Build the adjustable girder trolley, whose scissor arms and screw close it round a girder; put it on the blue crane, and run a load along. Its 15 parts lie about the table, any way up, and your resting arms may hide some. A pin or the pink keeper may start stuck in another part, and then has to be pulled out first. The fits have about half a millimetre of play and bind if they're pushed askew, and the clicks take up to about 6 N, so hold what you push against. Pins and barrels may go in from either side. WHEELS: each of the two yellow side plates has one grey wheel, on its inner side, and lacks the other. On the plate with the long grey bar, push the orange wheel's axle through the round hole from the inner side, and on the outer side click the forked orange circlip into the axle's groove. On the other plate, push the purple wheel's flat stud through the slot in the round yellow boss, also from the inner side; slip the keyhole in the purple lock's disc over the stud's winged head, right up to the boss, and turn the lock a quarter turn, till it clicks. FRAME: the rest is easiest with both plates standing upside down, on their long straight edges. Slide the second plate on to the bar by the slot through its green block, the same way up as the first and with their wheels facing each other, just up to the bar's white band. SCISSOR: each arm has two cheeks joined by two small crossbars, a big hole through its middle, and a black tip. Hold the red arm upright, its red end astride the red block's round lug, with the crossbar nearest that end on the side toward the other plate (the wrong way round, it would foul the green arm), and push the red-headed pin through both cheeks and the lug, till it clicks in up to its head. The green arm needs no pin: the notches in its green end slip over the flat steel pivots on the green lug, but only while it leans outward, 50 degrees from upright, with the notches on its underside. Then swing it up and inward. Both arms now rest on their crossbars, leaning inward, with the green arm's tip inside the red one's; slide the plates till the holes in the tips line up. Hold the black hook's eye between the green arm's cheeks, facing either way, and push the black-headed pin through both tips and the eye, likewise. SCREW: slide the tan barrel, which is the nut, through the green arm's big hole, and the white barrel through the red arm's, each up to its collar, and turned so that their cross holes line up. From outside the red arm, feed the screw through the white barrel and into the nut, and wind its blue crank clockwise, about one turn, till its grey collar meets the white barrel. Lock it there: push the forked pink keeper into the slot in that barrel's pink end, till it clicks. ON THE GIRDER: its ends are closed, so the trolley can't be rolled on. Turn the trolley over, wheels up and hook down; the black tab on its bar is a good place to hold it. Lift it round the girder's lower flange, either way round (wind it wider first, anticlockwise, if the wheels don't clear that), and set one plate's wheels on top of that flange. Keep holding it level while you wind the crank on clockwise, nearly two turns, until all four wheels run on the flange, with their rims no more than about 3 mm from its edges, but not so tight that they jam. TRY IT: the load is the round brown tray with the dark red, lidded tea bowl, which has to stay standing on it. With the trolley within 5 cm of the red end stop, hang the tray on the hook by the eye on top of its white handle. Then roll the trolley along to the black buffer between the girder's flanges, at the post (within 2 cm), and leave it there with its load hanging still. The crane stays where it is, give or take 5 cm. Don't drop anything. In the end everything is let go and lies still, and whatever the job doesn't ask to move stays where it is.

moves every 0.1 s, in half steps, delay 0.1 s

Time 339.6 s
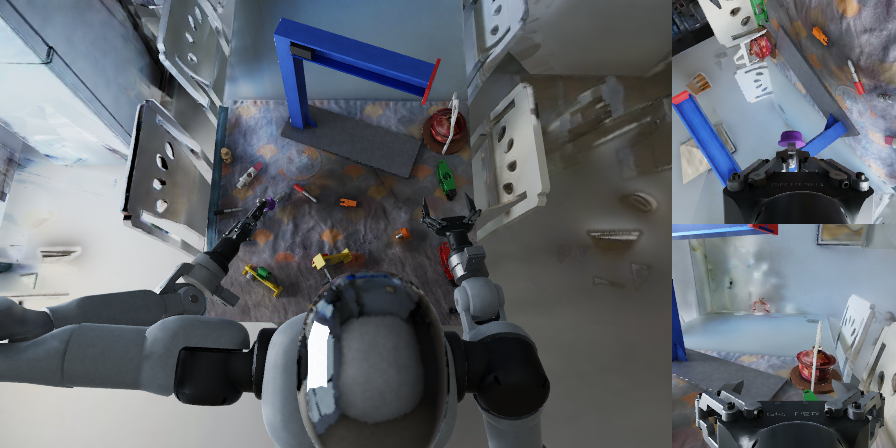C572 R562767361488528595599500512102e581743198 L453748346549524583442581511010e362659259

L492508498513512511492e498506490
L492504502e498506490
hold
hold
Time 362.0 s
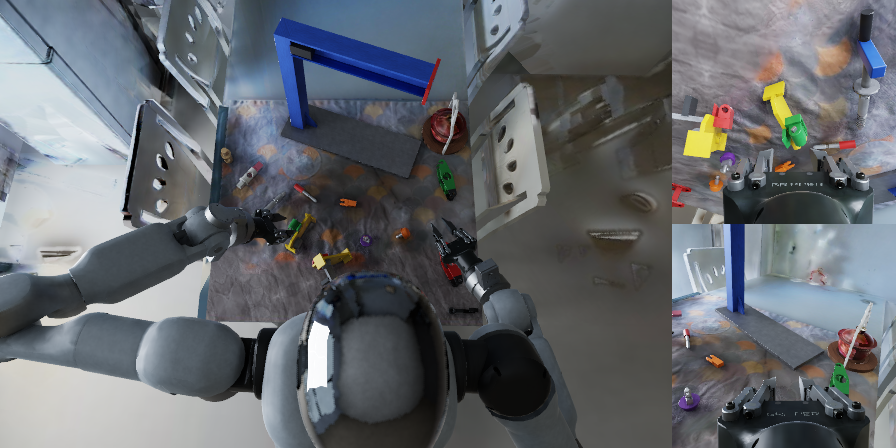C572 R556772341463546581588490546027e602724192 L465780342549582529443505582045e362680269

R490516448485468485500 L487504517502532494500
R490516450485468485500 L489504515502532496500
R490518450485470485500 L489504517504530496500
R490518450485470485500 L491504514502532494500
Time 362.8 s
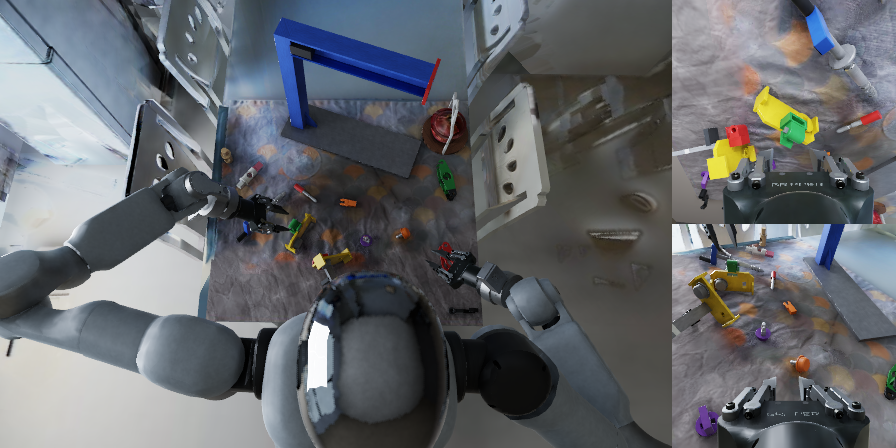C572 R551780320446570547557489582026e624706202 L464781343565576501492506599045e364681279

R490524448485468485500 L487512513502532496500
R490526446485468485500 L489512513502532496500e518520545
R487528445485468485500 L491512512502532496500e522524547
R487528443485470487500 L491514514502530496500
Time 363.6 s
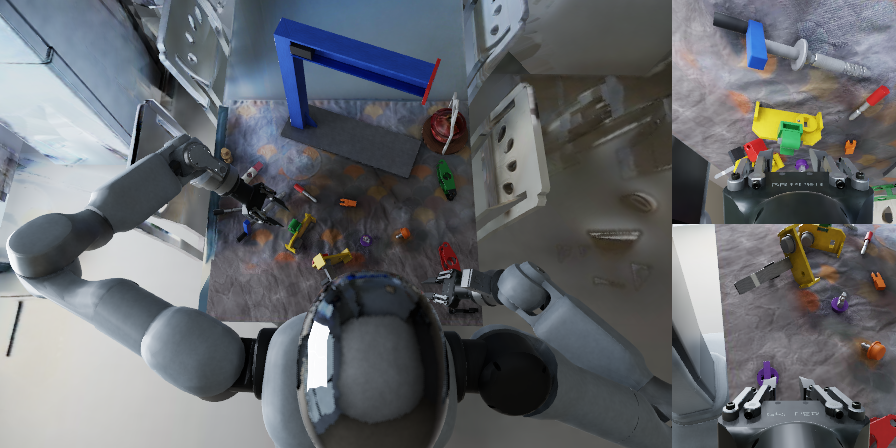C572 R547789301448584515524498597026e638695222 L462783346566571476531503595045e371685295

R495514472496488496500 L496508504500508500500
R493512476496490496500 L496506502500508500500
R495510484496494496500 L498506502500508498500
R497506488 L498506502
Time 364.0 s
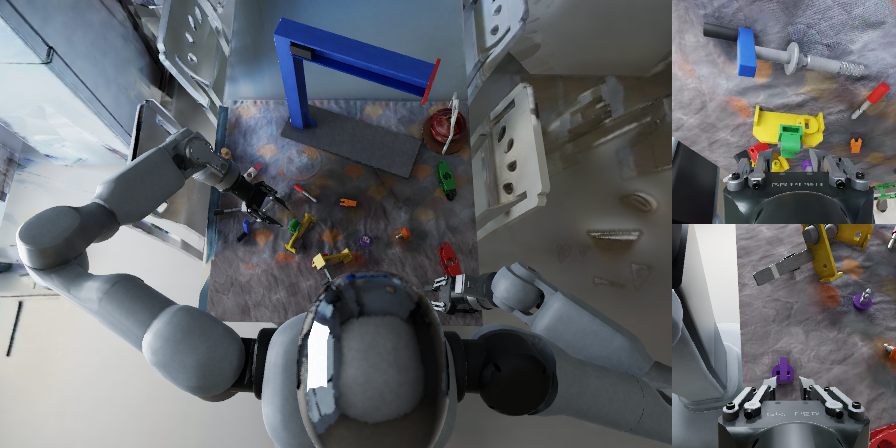C572 R546792295450587508516501599026e641691229 L461784346564571471539502592045e373687299

R498502494 L496510504500510498500
L496512504500518496500
L496514508502518496500
Re504492510 L494514508502514498500
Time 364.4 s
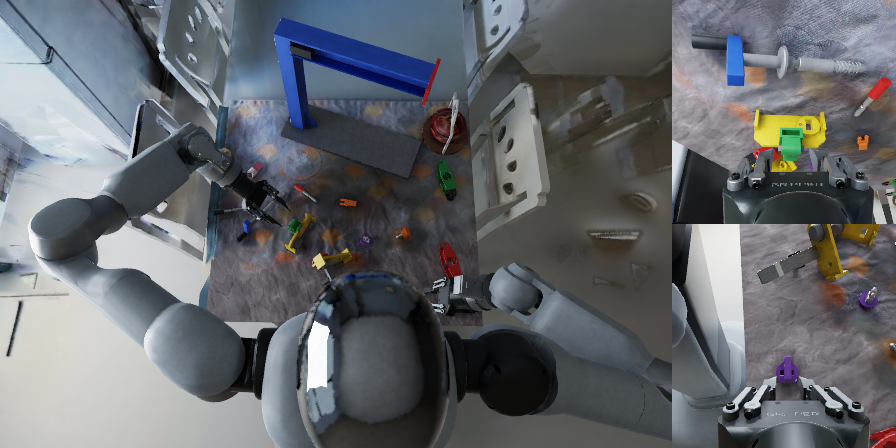C572 R546793295451587507515501599026e642690231 L461786347563569465548501588045e376688303

Re504492510 L496508504500506500500
L498504502
L498504500
hold
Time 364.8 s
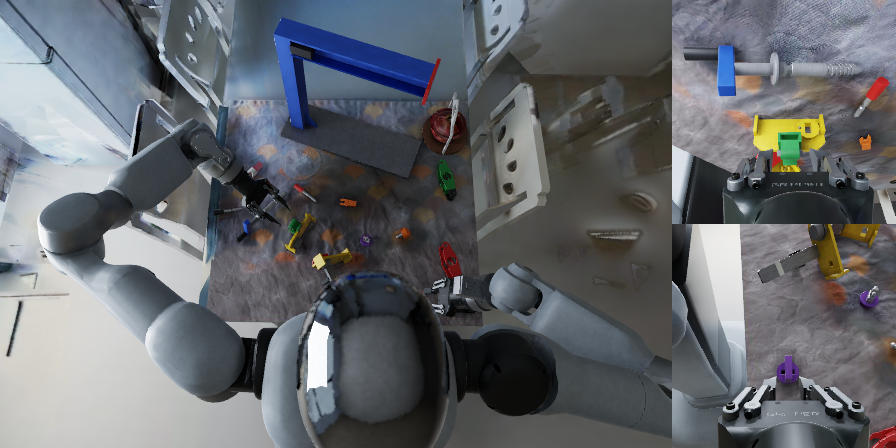C572 R546793294451587506515501599026e642690232 L460787347562569462552500585045e378689305

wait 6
R490520504500498500500 L514516491
R480538507 L527532483
R484546505 L531536475
R478540507 L527532477
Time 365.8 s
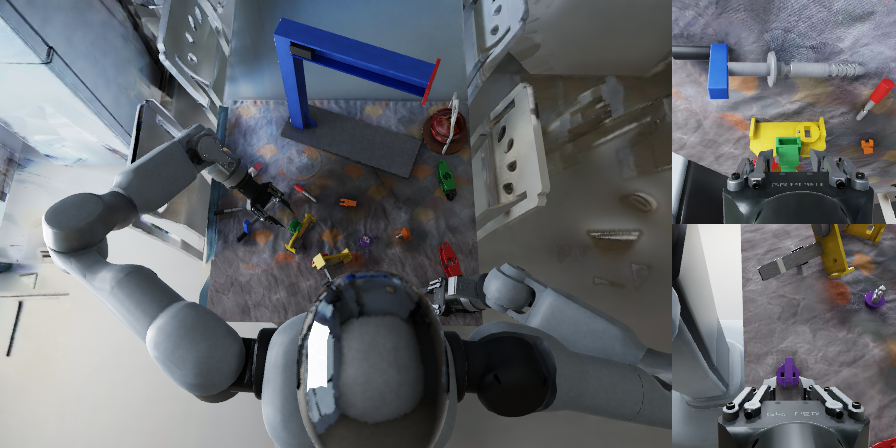C572 R543798295451587506514501599026e642693236 L464791346562569463552500586045e379691306

R486522507 L515520485
R494510504 L508510490
R498510502 L504508496
R498508500500500498474 L502506496500500502460
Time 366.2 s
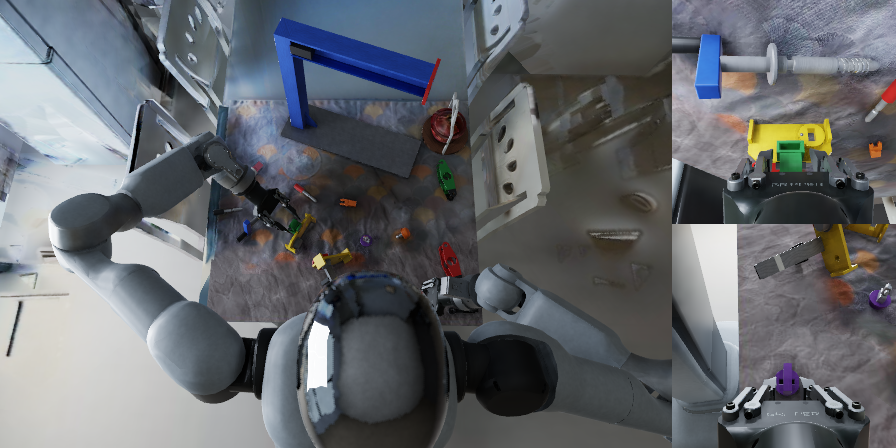C572 R540802296451587506514501599026e639702233 L467794344562569462552500586045e380692307

R500504500500500498474 L500504496498500502460
R500502500500500500484 L500500498500500500468
R500502500500500500492 L498502498500500500469
R500502500500502500492 L498502498500500500469
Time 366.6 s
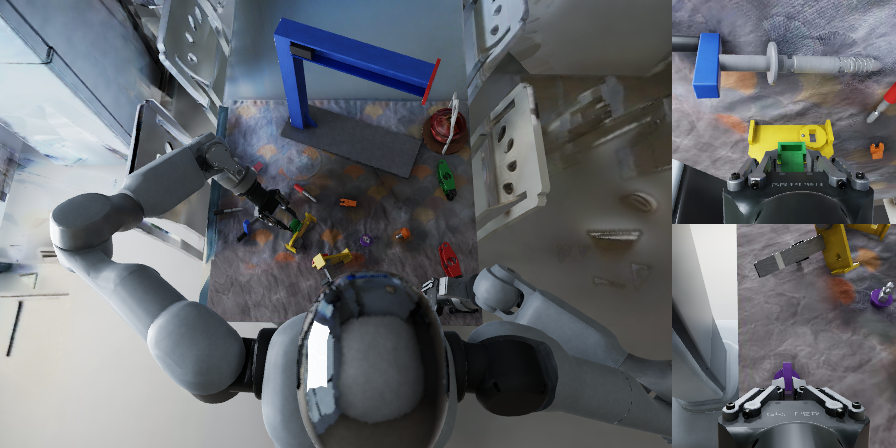C572 R540802296451587506514501599009e639703233 L467795343562569462552500585033e380692307

R500502500500502500492 L498500498500500500469
R500472498 L498470498
R500440500 L498440498
R502456502 L504454504
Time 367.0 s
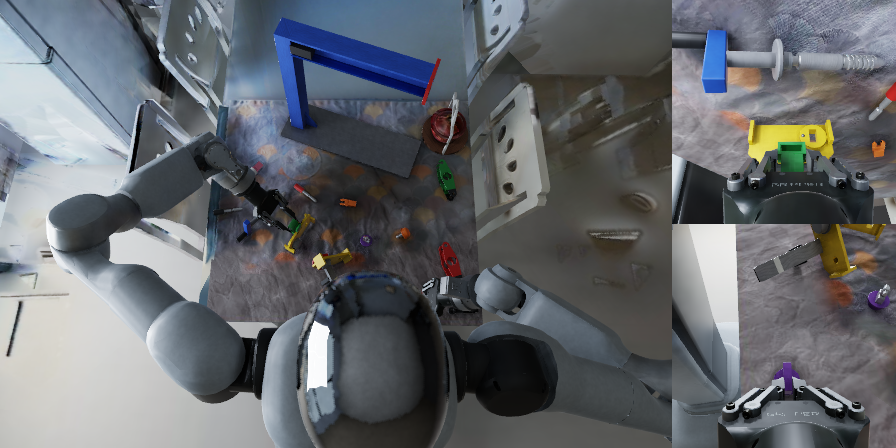C572 R540798296451587506516501599009e640701234 L466792343561569462552501586033e379691306

R502488500e507478514 L506482502
Re502492508
hold
hold
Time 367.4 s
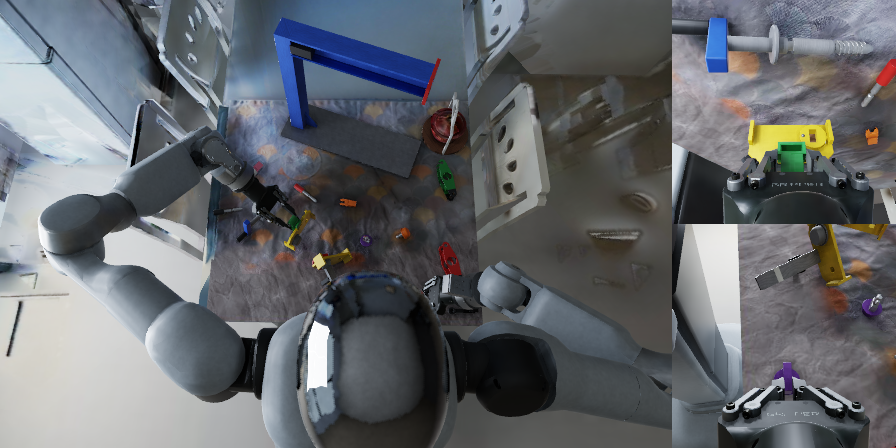C572 R540795296451587507515501599009e642695236 L467788343562569462552500585033e378689305

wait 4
L508490502496486492490
L518480501491472484490
L518484499489468482490
L520484499489468482490
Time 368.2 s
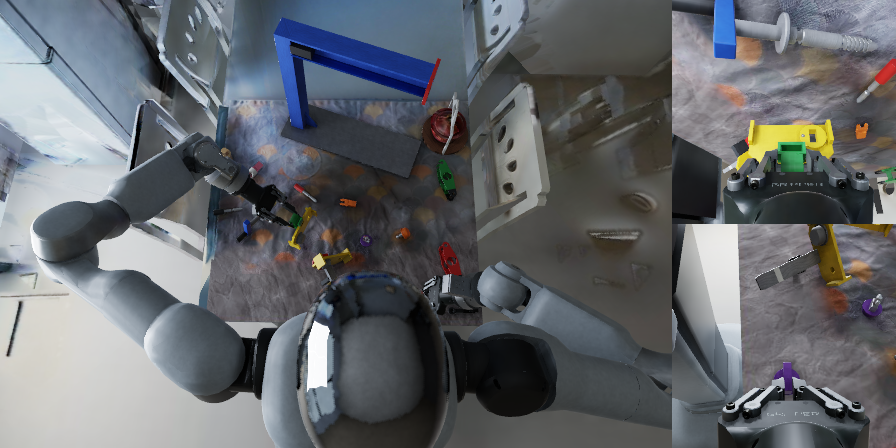C572 R540795296451587507515501599009e642696236 L469785344571563468540501592033e375690301

L518486499489468484490
L516488499487470485490
L518488499487470483490
L516490499487470485490
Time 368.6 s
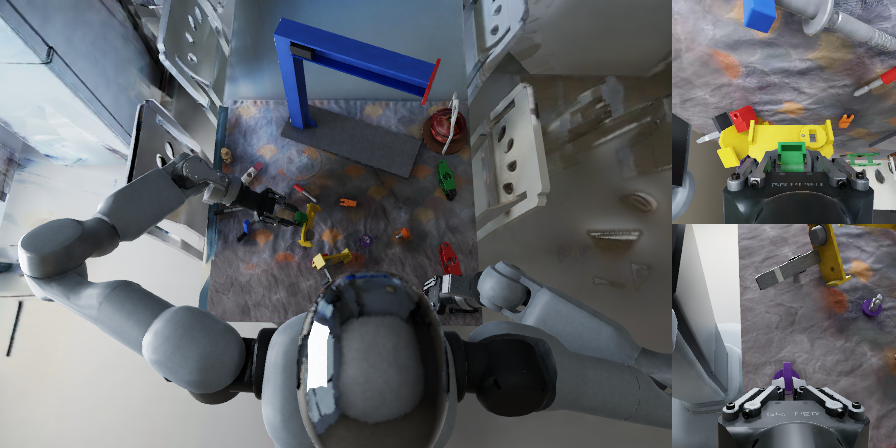C572 R540795296451587507515501599009e642696236 L473781345584551482517506598033e371690293

L516490497485470487490
L518490497483470485490
L516494495481470485490
L516496495481472487490
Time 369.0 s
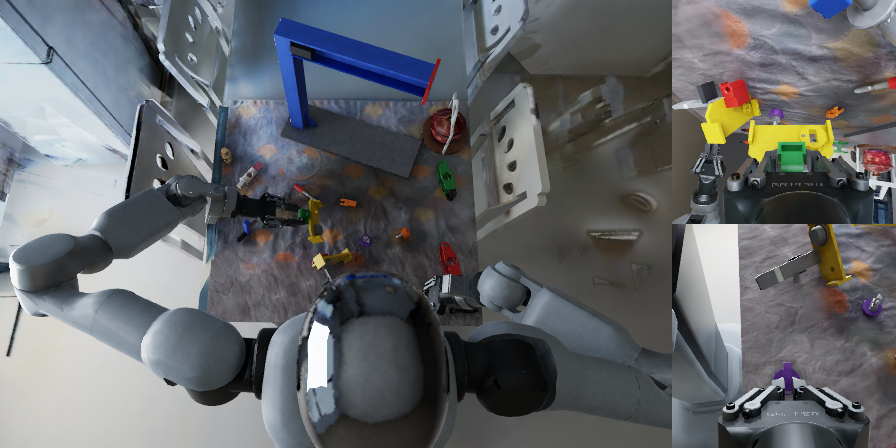C572 R540795296451587507515501599009e642696236 L476779346592540498495516599033e368691287

L516496495481472489490
L516494495481472489490
L516496493479472489490
L516496495477472489490
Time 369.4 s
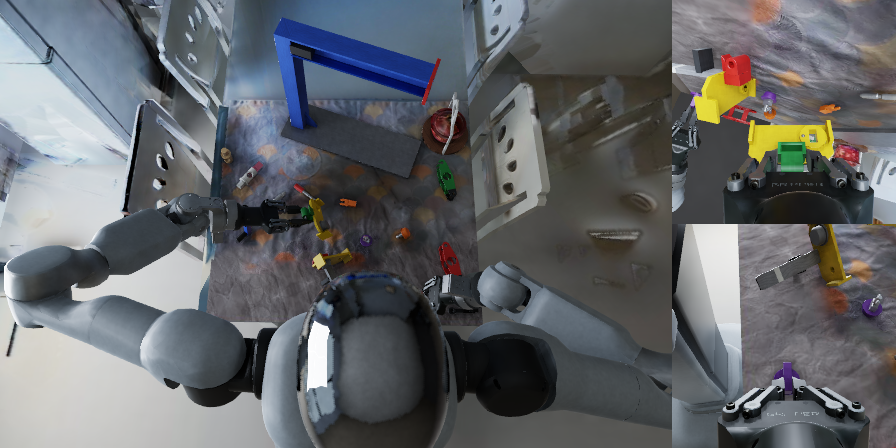C572 R540795296451587507515501599009e642696236 L479777347594533514476531592033e366691283

L516496493477472489490
L516496493477474489490e495506476
L518496491475474489490
L518494499475474489490
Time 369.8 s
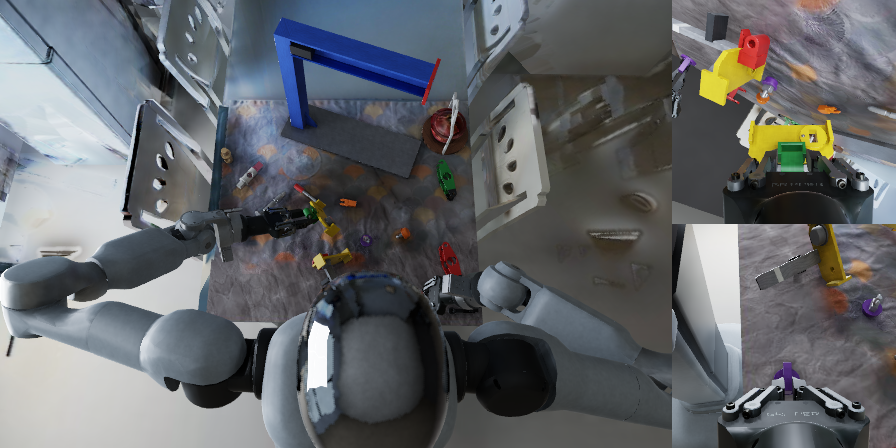C572 R540795296451587507515501599009e642696236 L481777347591529528461548578033e365691279

L520492497476476491490
L518494497476476491490
L518494495476476491490
L518496495474476491490
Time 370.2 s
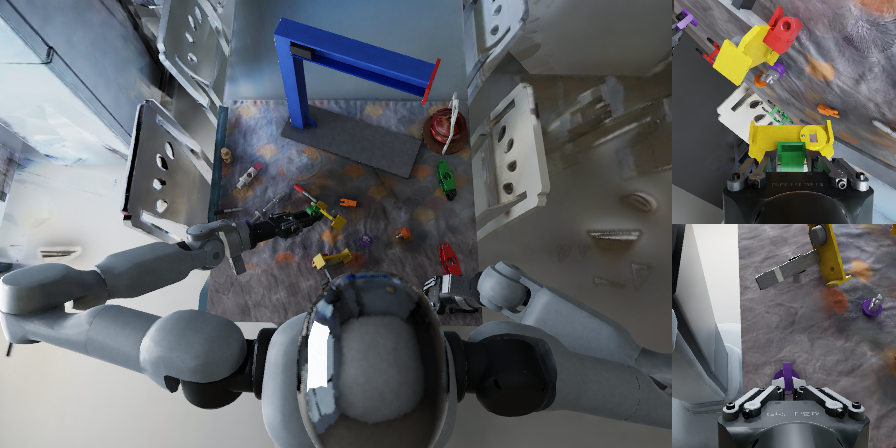C572 R540795296451587507515501599009e642696236 L484776348587529541451564559033e364691277

L514496493484488495490
L514498491484490497490
L512500501478480495490
L514494497486488495490
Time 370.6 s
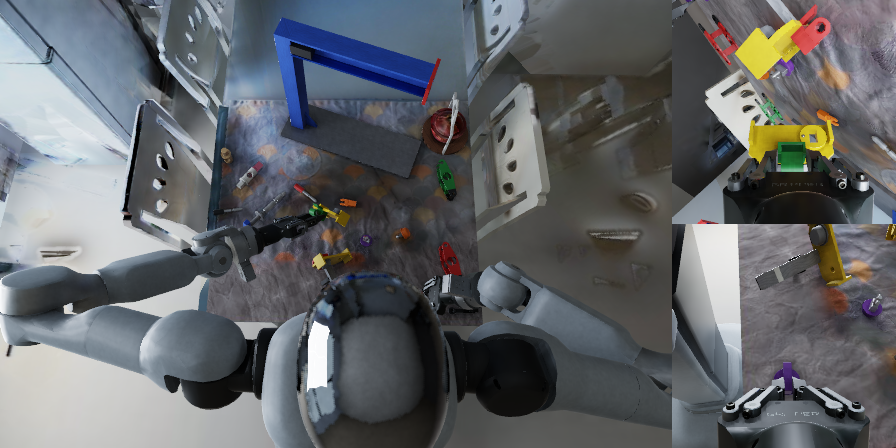C572 R540795296451587507515501599009e642696236 L486776348582533547446574541033e364691276

L510494496
hold
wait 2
L508498500486490499490
L514498501474482497490
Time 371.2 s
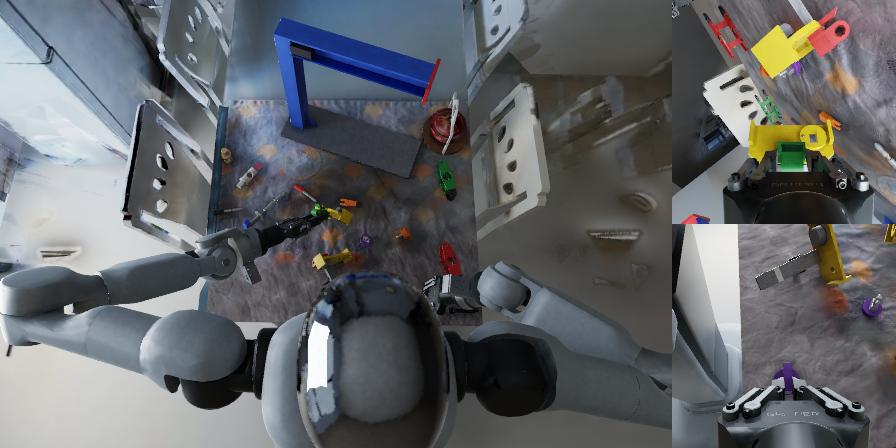C572 R540795296451587507515501599009e642696236 L487776348580535549446577534033e364691276

L524492495470482495490
L524492499470482495490
L526492499470484495490
L526494499470484497490
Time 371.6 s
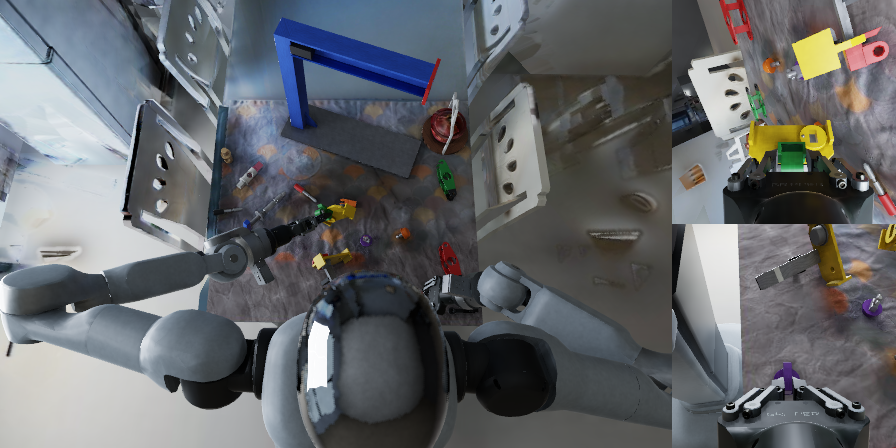C572 R540795296451587507515501599009e642696236 L490777348573545551444583507033e365692277

L526494501468486499490
L528494501468488499490
L528494503468492501490
L526498501466492504490
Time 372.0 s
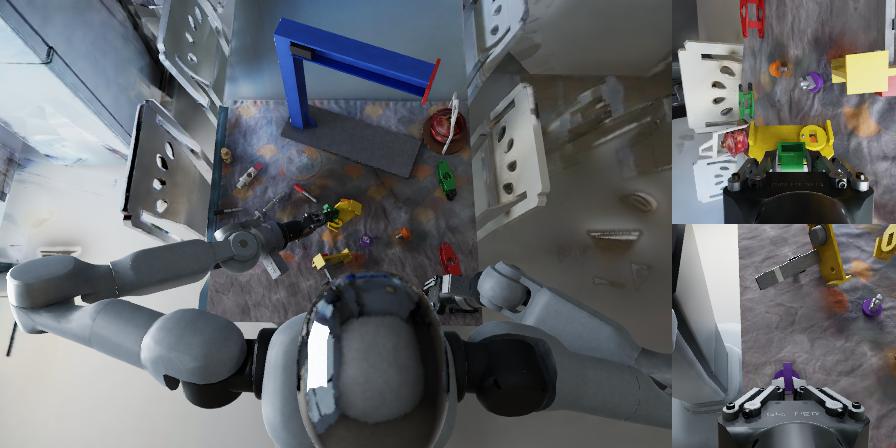C572 R540795296451587507515501599009e642696236 L494778348568558545445581479033e367694282

L526496507468494503490
L526500505468496505490e522522539
L522504509466498508490e526524543
L522506507466498506490
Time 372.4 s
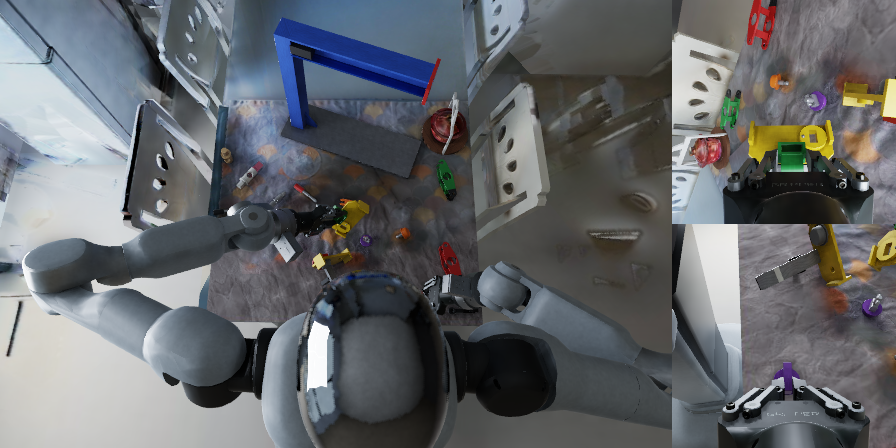C572 R540795296451587507515501599009e642696236 L500779347564571531444570456033e371697291

L519508513466498508490
L519510511466498508490
L519508515466498508490
L515512511464498508490
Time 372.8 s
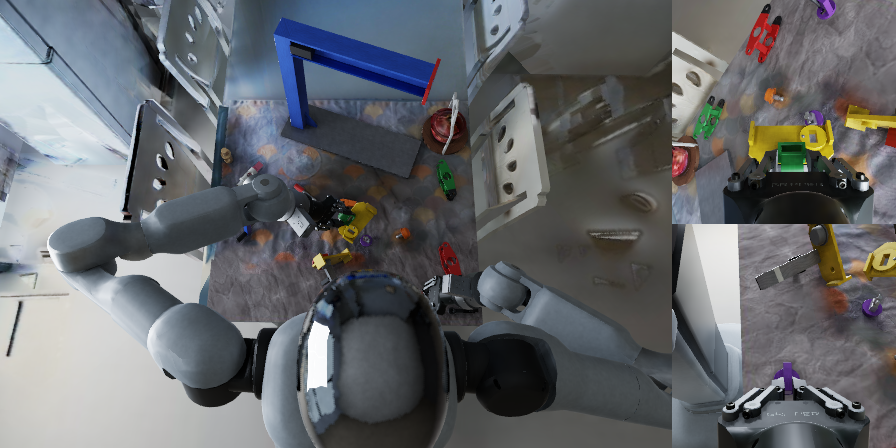C572 R540795296451587507515501599009e642696236 L504781346561578513441555441033e377701300

L515512515466496506490
L515514513466494506490
L515516513466492506490
L515518513464492504490
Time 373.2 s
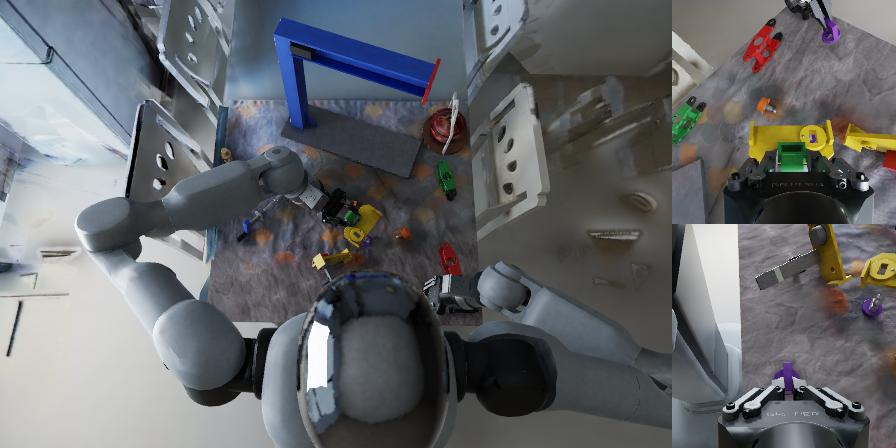C572 R540795296451587507515501599009e642696236 L509784345557581489441532426033e387704311

L513520511466492502490e545530526
L511520514470492501490e539530520
L508516508478494501490
L506512510484494501490
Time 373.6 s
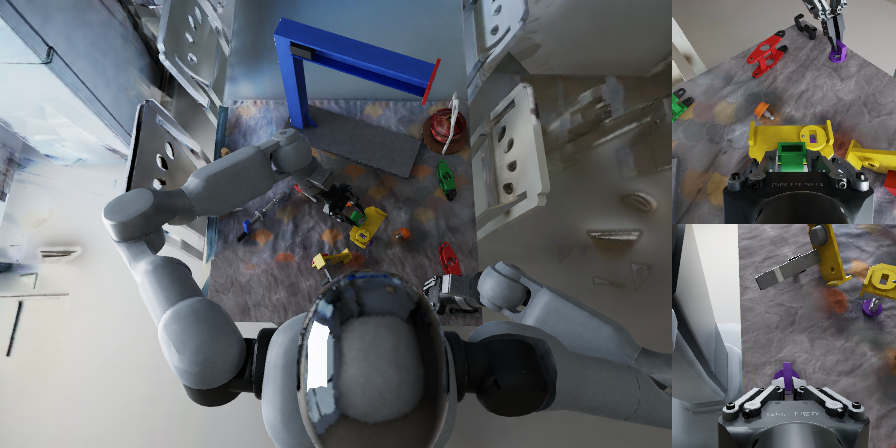C572 R540795296451587507515501599009e642696236 L512787346557578473444513418033e396709317

L506512504486496501490
L506514502486496501490
L506514502484496501490
L506514504484496501490
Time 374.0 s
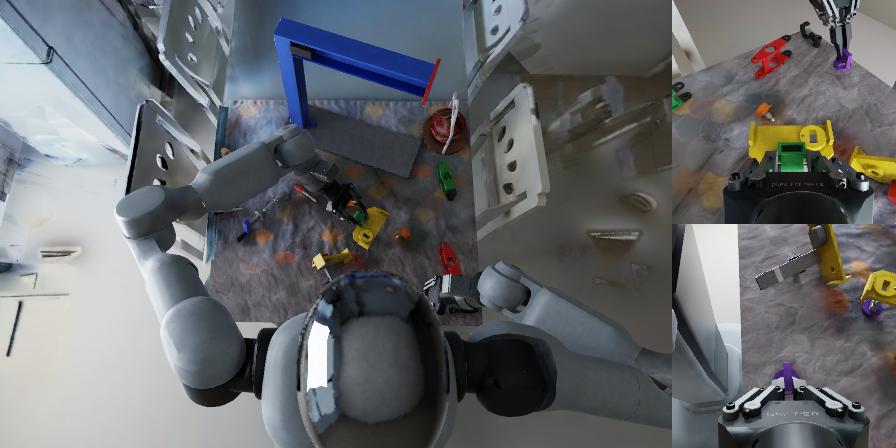C572 R540795296451587507515501599009e642696236 L514789346558574467446504416033e400711319

L502508504492498500490
L498504504
hold
hold
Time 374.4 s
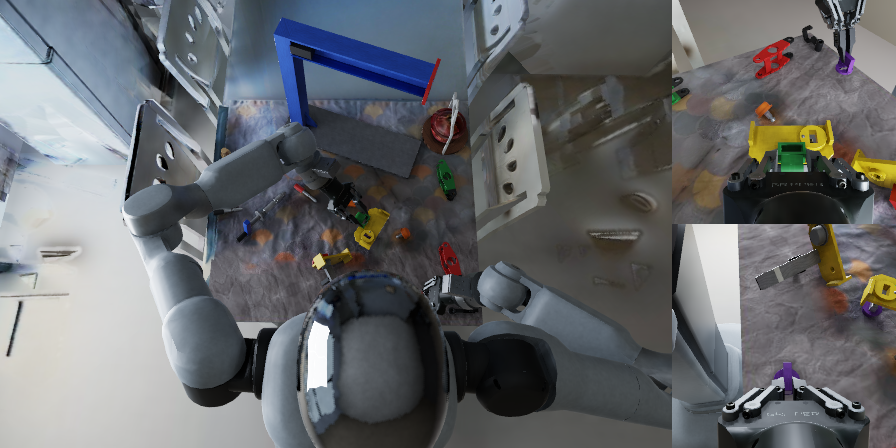C572 R540795296451587507515501599009e642696236 L514791347558573464447499415033e402713320

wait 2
L500504500500498500490
L500506500498496498490
L498506498
L498504500
L498504502
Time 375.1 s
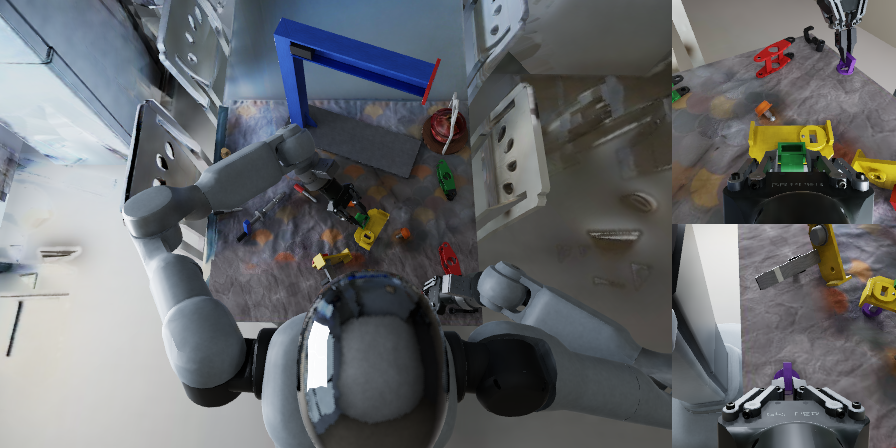C572 R540795296451587507515501599009e642696236 L514792346559572464449499414033e402713319

L498504502
hold
L500504500
L500506500
L500506500e498492504
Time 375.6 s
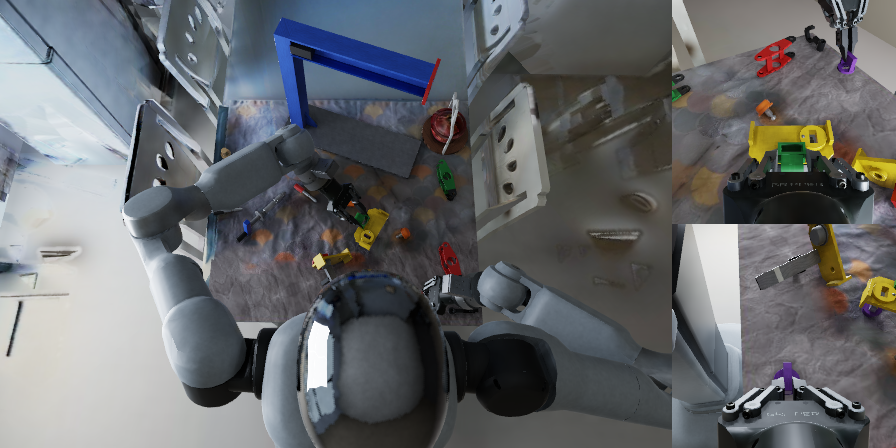C572 R540795296451587507515501599009e642696236 L514792347559572464449499414033e402713319

L500508500e500492504
L498508500
L498508500
L500508500
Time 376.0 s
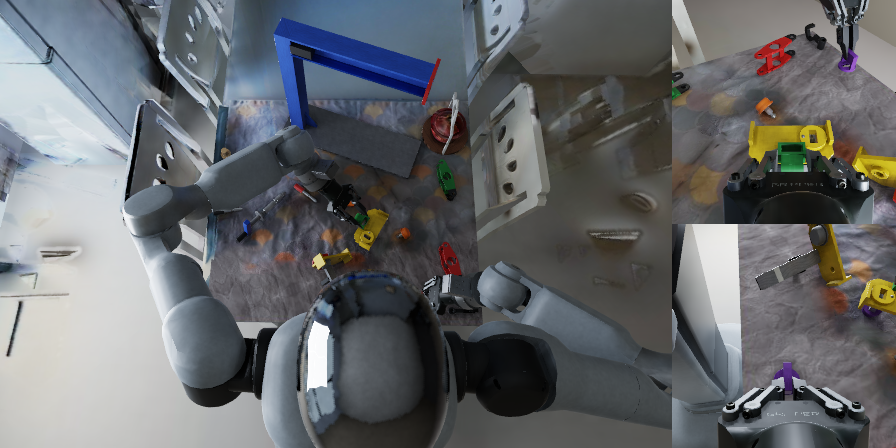C572 R540795296451587507515501599009e642696236 L514794347560572464449499414033e402713320

L500508498
L500508498
L498508498
L498506498
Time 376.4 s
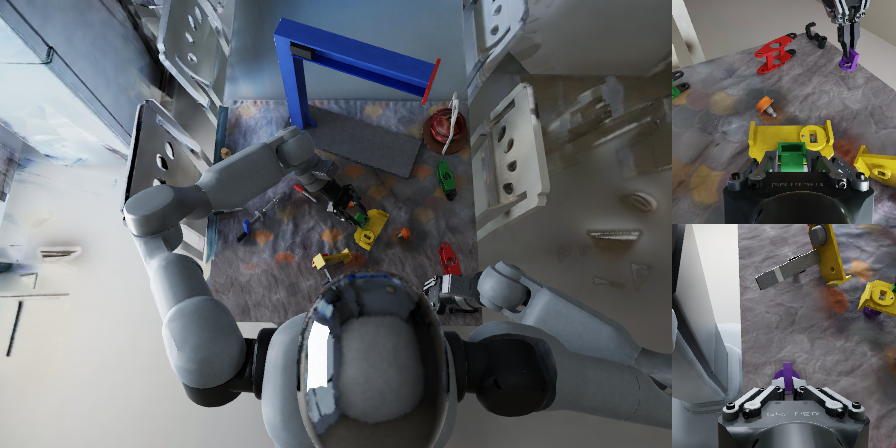C572 R540795296451587507515501599009e642696236 L514794347560572464449499414033e403713320

L498504498
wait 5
L500506500
L500510500502498500490
L500512498
